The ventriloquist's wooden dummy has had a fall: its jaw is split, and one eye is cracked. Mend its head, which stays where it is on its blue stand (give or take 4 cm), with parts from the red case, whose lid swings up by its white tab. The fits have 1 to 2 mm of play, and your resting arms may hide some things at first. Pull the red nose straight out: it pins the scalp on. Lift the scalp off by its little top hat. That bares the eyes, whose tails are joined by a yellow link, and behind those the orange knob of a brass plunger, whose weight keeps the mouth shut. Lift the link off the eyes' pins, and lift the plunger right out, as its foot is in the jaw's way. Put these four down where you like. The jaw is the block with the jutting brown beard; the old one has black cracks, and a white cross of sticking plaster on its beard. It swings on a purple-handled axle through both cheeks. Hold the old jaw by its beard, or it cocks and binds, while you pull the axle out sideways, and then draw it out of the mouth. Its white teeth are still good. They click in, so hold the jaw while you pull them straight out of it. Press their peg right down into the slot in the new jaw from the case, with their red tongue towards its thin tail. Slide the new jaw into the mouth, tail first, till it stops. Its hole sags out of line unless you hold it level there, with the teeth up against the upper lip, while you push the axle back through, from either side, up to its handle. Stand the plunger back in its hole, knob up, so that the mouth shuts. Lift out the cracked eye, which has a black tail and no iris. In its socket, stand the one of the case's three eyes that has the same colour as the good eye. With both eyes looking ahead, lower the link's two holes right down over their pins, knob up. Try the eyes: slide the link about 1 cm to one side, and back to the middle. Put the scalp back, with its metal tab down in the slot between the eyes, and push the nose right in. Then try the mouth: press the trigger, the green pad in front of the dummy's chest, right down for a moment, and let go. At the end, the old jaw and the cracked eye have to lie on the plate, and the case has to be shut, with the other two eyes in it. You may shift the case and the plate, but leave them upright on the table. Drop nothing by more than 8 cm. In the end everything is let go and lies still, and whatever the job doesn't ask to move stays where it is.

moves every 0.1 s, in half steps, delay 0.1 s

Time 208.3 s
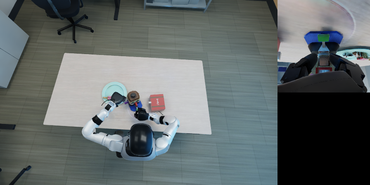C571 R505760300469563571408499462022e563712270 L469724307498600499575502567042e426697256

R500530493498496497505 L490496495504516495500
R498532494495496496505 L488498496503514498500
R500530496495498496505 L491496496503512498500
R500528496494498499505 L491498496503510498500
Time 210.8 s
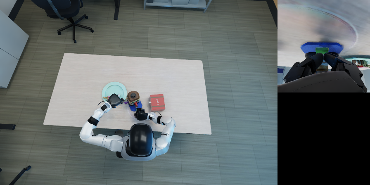C571 R503770301468564570409499459000e558719270 L465726305500600501584499554042e425694251

R503520505
R501518502
R503518501
R503518501
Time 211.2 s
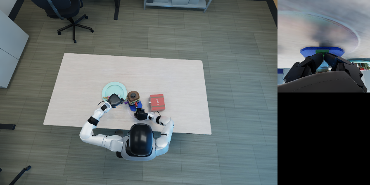C571 R503772302468564570409499459000e556721269 L465726305500600501584499554042e425694251

R503518501
R503512501
R502508499
R501508497
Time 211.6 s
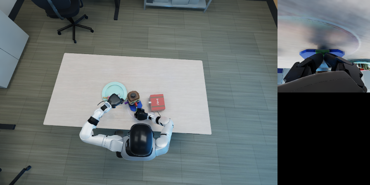C571 R503773302467563570409499458000e556722269 L465726305500600501584499554042e425694251

R501508497
R501508497
R501508497
R501508497
R501508497
R501508497
R501508497
R501510494
R501512494
R501496497
R500478500
R504450491
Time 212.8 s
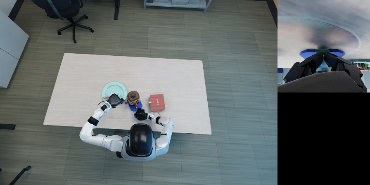C571 R504772302468563570409499460000e557720269 L465726305500600501584499554042e425694252

R508432479
R521438456496504500500
R533450444494510502500
R538462448491512501500
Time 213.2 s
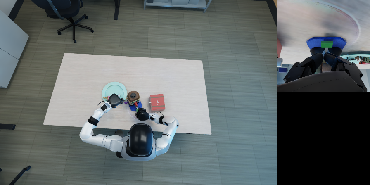C571 R509762298473565571407500464000e565713268 L465726305500600501584499554043e425694252

R542468450491516501500
R547476451488518500500
R551482453490518499500
R530490465491512501500
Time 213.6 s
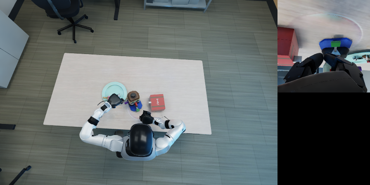C571 R519757291482569570403500475000e573707263 L465726305500600501584499554043e425694252

R523492469494510502500
R522494472494508502500
R529494475493510500500
R520496475493508500500
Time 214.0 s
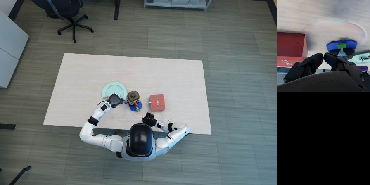C571 R523756287486571569402499481000e577705259 L465726305500600501584499554043e425694252

R517498478493506500500
R513498480496504500500
R513498483496504500500
R513498483496504500500
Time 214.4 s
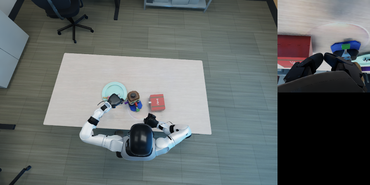C571 R526755285489572568401500485000e579703256 L465726305500600501584499554043e425694252

R513498483496506500500
R510500482496504500500
R503502486
R501502490
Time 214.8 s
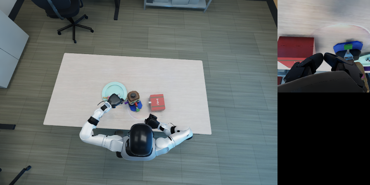C571 R528754284491573568401500488000e580702254 L465726305500600501584499554043e425694252

R499502491
R499502491
R500504493
R501502494
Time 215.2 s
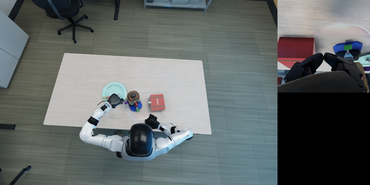C571 R528755283491574567401500487000e580702254 L465726305500600501584499554043e425694252

R501502497
hold
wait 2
R499500498500500500540
R499500498500500500540
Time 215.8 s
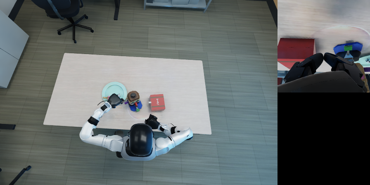C571 R528755283491574567401500488001e580702254 L465726305500600501584499554043e425694252

R500500500500500500540
R500500500500500500531
R500500500500500500523
R500500500500500500516
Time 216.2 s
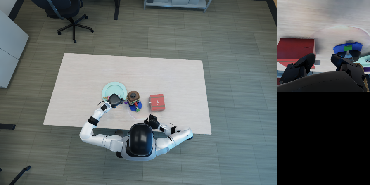C571 R528755283491574567401499488035e580702254 L465726305500600501584499554043e425694252

R500500500500500500511
R500500500500500500508
R500500500500500500507
R500500500500500500506
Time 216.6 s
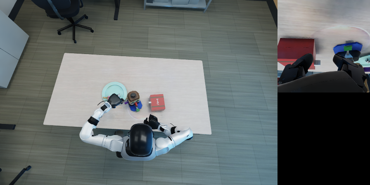C571 R528755283491574567401499488041e580702254 L465726305500600501584499554043e425694252

R500500500500500500506
R500500500500500500505
R500500500500500500505
R500500500500500500505
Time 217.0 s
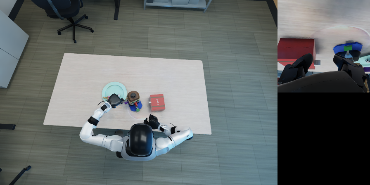C571 R528755283491574567401499488041e580702254 L465726305500600501584499554043e425694252

R500500500500500500505
R500500500500500500505
R500500500500500500505
R500500500500500500505
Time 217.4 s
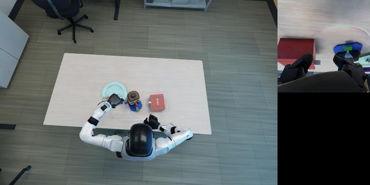C571 R528755283491574567401499488041e580702254 L465726305500600501584499554043e425694252

R500500500500500500505
R500500500500500500505
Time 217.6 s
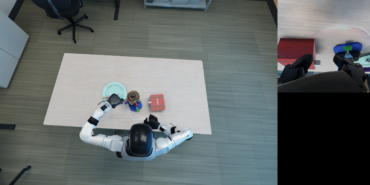C571 R528755283491574567401499488041e580702254 L465726305500600501584499554043e425694252

done
